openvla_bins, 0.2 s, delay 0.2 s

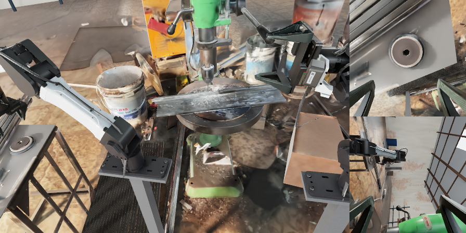R 204 -128 519, -100 -4 2, 1 -75 -66, 97. L -605 32 870, -5 74 67, 38 -60 70, 91. Camera 1065, -11 -78 -61

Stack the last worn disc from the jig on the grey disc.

128 128 128 128 128 128 255 127 127 127 129 128 128 235
